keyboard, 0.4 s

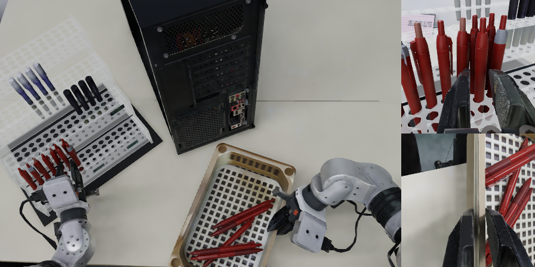R 88 792 190, -58 76 -30, -81 -49 33, 9. L -333 768 323, -28 7 96, 96 3 28, 18. Camera 868, -6 89 45, 100 7 0

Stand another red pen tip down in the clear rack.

R> x9 L> d8 r2 s11 e2 j1 x1
